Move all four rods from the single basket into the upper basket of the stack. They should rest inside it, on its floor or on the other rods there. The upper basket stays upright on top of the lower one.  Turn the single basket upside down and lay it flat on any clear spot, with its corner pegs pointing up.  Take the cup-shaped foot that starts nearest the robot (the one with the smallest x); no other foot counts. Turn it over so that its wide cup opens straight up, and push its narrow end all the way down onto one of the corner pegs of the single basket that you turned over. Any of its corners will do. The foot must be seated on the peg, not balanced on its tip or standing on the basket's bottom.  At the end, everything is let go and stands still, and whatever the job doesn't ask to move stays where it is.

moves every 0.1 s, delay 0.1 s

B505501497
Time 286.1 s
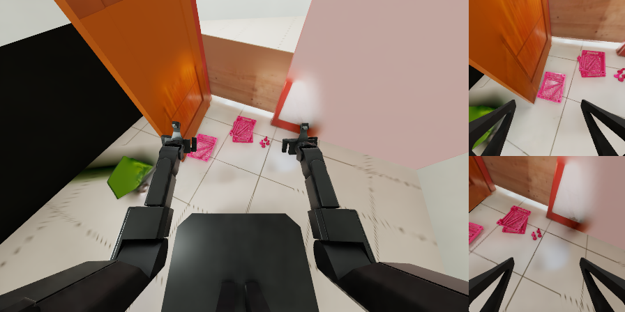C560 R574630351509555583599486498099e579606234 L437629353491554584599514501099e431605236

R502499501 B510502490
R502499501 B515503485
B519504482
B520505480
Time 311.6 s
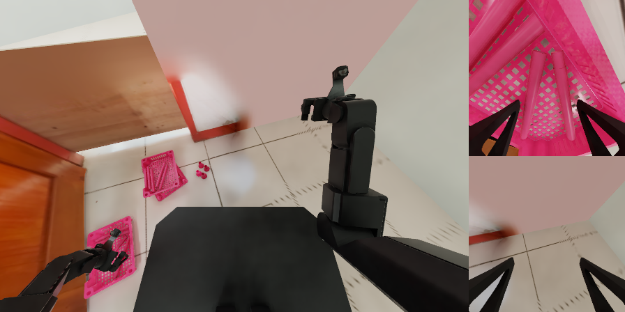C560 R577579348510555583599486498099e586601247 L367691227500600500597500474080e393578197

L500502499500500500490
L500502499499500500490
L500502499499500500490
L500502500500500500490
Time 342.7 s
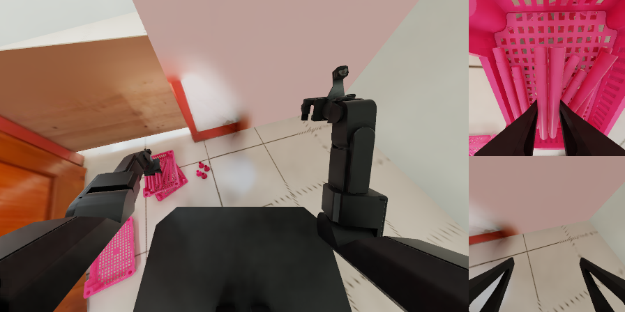C559 R573576352510555583599486497099e581598251 L388675328501600500594499534031e406584264

L499502501499499500514
L499501501500500501514
L499501501500500501510
L499500502
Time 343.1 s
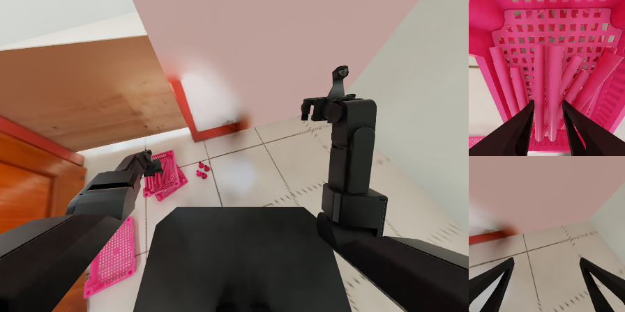C559 R573576352510555583599486497099e581598251 L388676328501600500594499535043e407584266

L498500502
L499500502
hold
hold
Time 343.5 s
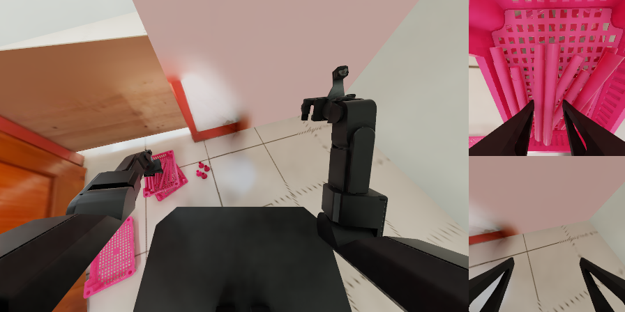C559 R573576352510555583599486497099e581598251 L388676328500600500594500535043e407585264

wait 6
L499479496
L498457491
L494463483505500501500
L486475473506499502500
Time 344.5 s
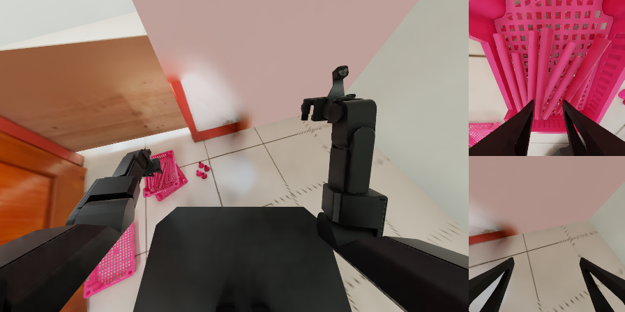C559 R573576352510555583599486497099e581598251 L391667324501600497594500534043e406588255

L482485465504499502500
L485491476
L487493478
L488493474502498500500
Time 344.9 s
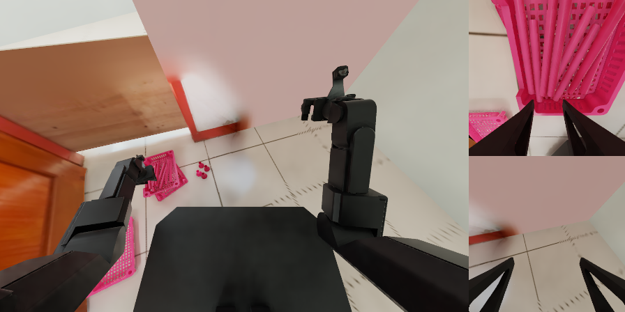C559 R573576352510555583599486497099e581598251 L388665313501600499594500535043e404591239

L485495461
L486500468
L487497473e487494474
L487493474502498501500e486492471
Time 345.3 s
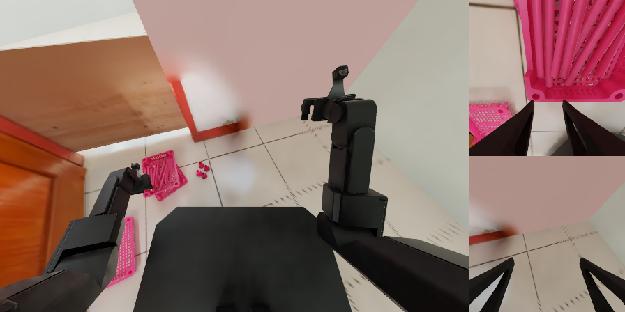C559 R573576352510555583599486497099e581598251 L387665302503600499592497538043e403591227

L481493461500499503500
L488499469
L491497474
L489494475
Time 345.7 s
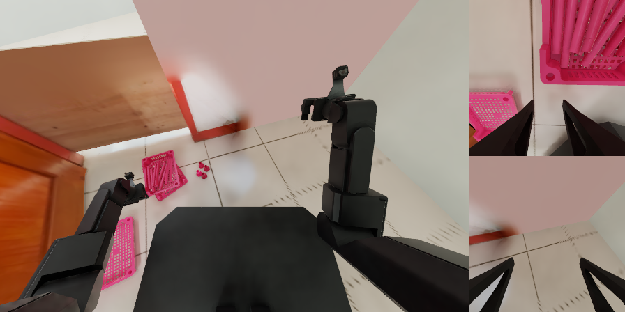C559 R573576352510555583599486497099e581598251 L384665290501600498592499539043e400589217

L487495463
L488498469
L488495474500499501500
L488493475502499501500e489486475
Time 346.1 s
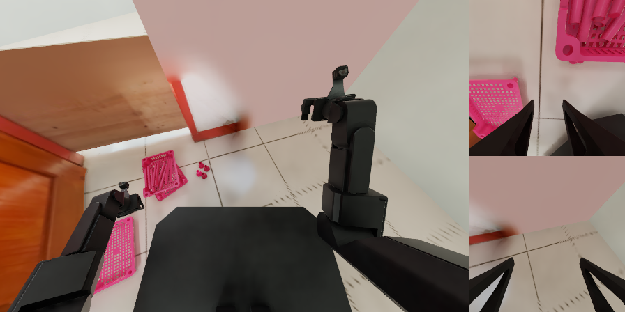C559 R573576352510555583599486497099e581598251 L383665278502600498592499539043e400587207

L486494464e489482467
L486497468498500503500
L490496474
L491494477503499501500
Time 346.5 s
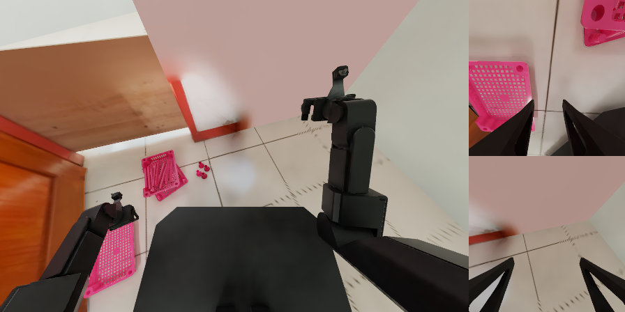C559 R573576352510555583599486497099e581598251 L380665267500600498592500540043e398582197

L490496462
L492499469
L494502474500499500500
L494504476
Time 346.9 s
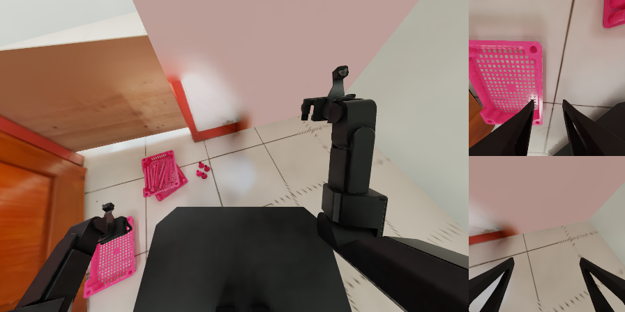C559 R573576352510555583599486497099e581598251 L377664256500600500591500541043e399578189

L494507464500498499500
L497508468498497499500
L499514483
L498518492
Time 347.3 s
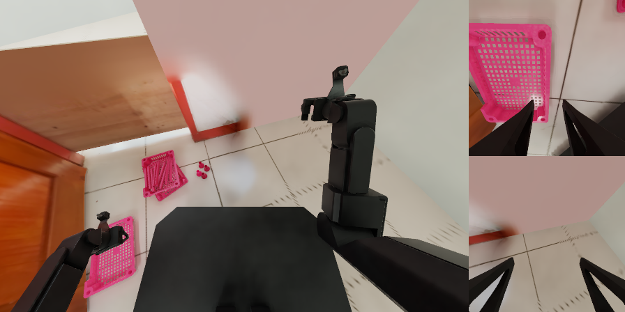C559 R573576352510555583599486497099e581598251 L376666247500600501591500541043e399576185

L498520492
L500518493
L501515493
L500513493
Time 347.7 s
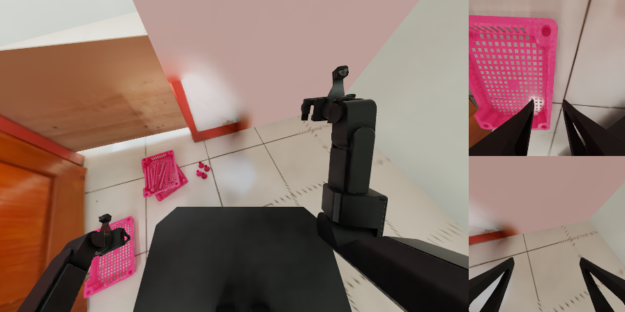C559 R573576352510555583599486497099e581598251 L375671246500600501591500542043e400577187

L500512494
L500511495
L500511496
L500511496
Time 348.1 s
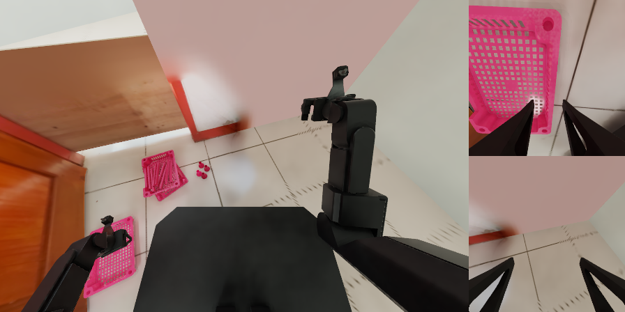C559 R573576352510555583599486497099e581598251 L375674245500600501591500542043e400578188

L500508496
L501505496
L501504497
L501503497
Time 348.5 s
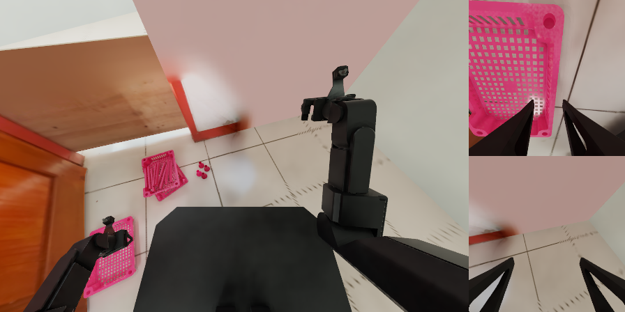C559 R573576352510555583599486497099e581598251 L375676245500600500591500542043e400579189

L500503497
L500503497
L500503497
L500503498
L500502499
hold
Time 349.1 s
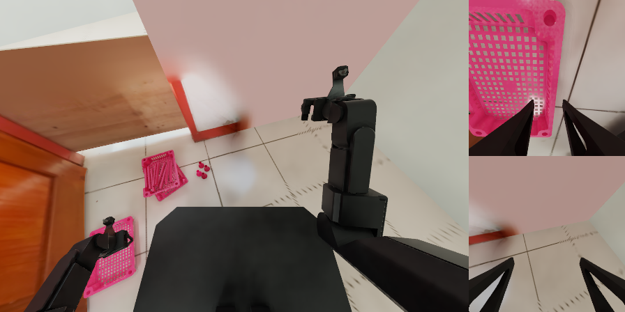C559 R573576352510555583599486497099e581598251 L375676244500600500590500543043e400579189

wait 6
L503509500500502500500
L506515500500504500500
L507515499499504500500
L504513500
